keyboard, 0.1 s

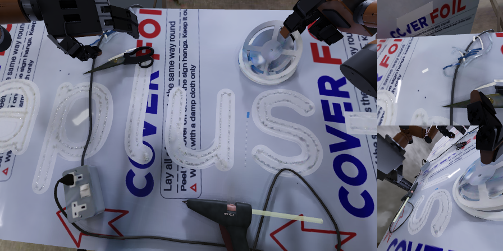R 243 482 383, -77 54 -34, -44 -83 -33, 42, tips -96 -77 146, -104 -125 151, -77 -140 150, -37 -91 43, -19 -109 35. L -290 481 405, -21 96 21, 66 -2 75, 109, tips -95 60 159, -146 175 146, -123 198 143, -37 91 41, -19 109 34. Camera 558, -7 97 25, 100 7 0

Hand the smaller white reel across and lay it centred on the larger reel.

R> f3 w1 i1 l5 z8 index -1 -2 1 middle -2 -3 1 L> a7 f18 w7 x11 thumb 0 1 -1
